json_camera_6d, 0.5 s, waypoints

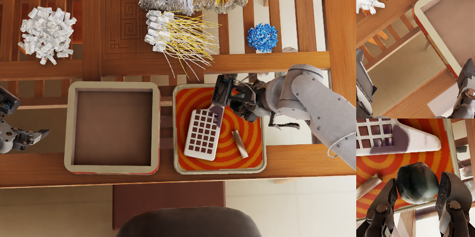R 158 -39 1187, -39 6 92, 26 -95 18, 50. L -348 -3 1091, 40 -44 80, 83 55 -11, 107. Camera 1223, 0 -20 -98
{"right": {"position": [0.158, -0.039, 1.187], "rotation": [-0.883, -0.310, -0.354, 0.261, -0.949, 0.178], "gripper": 0.050}, "left": {"position": [-0.348, -0.003, 1.091], "rotation": [0.393, -0.708, -0.587, 0.828, 0.550, -0.109], "gripper": 0.107}}

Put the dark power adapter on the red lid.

{"right": {"position": [0.168, -0.029, 1.222], "rotation": [-0.881, -0.316, -0.352, 0.263, -0.946, 0.191], "gripper": 0.064}, "left": {"position": [-0.348, -0.003, 1.091], "rotation": [0.394, -0.708, -0.586, 0.828, 0.550, -0.108], "gripper": 0.107}}
